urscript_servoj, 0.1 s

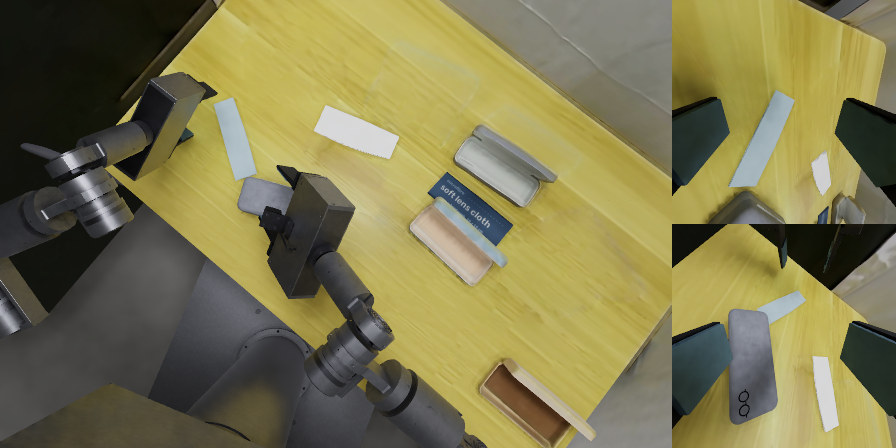R joints 117 -107 27 83 9 -60 152, 363 75 131, 39 66 -64, 87 -5 48, 82. L joints 63 88 -43 -95 2 89 -119, 449 272 82, 54 -1 -84, 80 -31 52, 82. Camera 304 -44 812, 8 3 -100, 37 -93 0
servoj([2.0388, -1.8690, 0.4697, 1.4511, 0.1490, -1.0519, 2.6512]) # right
rq_move(1) # right
servoj([1.1006, 1.5307, -0.7480, -1.6511, 0.0397, 1.5458, -2.0801]) # left
rq_move(0) # left

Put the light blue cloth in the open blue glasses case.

rq_move(0) # right
servoj([0.9740, 1.5782, -0.7109, -1.5987, -0.0841, 1.6593, -1.9859]) # left
